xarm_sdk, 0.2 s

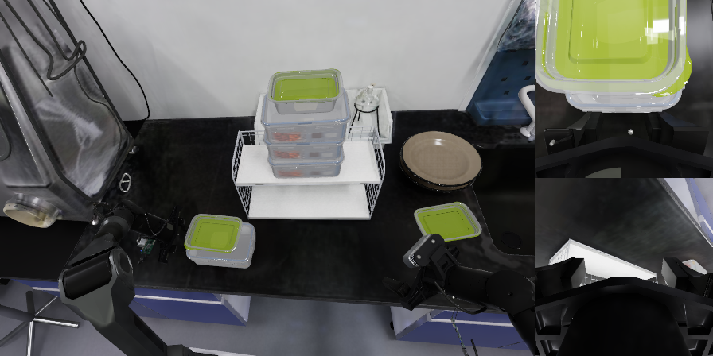R 247 -186 163, 43 49 -76, -72 69 3, 85. L 332 393 49, 12 -44 -89, -99 1 -14, 48. Camera 3 5 813, 59 18 -79, 12 -98 -13
right.set_servo_cartesian([246.8, -186.3, 163.2, 177.5, 40.2, -135.3])
right.set_gripper_position(845)
left.set_servo_cartesian([331.5, 393.4, 49.4, -171.2, -25.6, -94.6])
left.set_gripper_position(479)

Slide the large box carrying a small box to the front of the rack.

right.set_servo_cartesian([246.9, -186.5, 163.2, 177.6, 40.2, -135.2])
right.set_gripper_position(850)
left.set_servo_cartesian([314.4, 341.5, 32.1, -180.9, -28.7, -91.6])
left.set_gripper_position(472)
